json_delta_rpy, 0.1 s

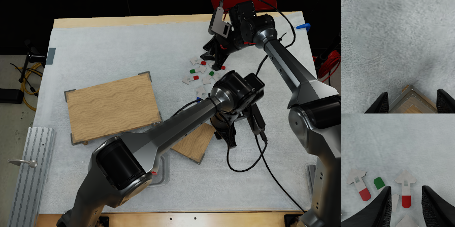R 513 -51 68, 18 62 -77, 96 -29 -1, 29. L 270 -71 60, -1 1 -100, -96 -28 1, 44. Camera 18 48 837, 36 2 -93, -1 -100 -2

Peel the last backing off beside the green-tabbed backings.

{"right": {"position": {"x": 0.4, "y": 0.2, "z": 1.1}}, "left": {"position": {"x": -0.2, "y": 0.4, "z": -0.4}, "grip": 0.00}}
